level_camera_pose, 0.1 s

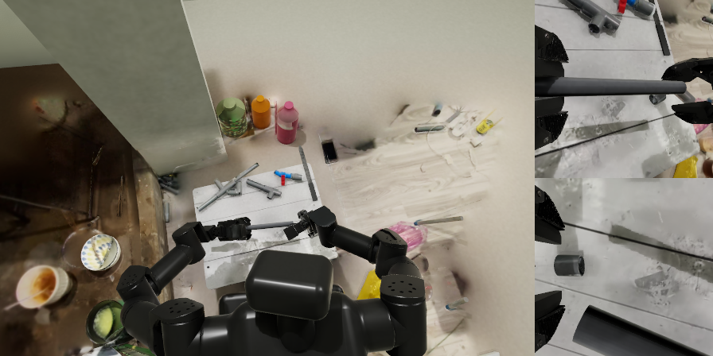R 153 1454 341, -7 99 11, -47 -13 87, 51. L -100 1372 312, 58 77 26, 9 26 -96, 21. Camera 1509, -1 93 37, 100 1 0
R538864335493599511453487587051 L475843328558577526509526404021

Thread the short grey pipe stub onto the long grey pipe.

R539870336494599511453488587052 L475843328558577526509526404000
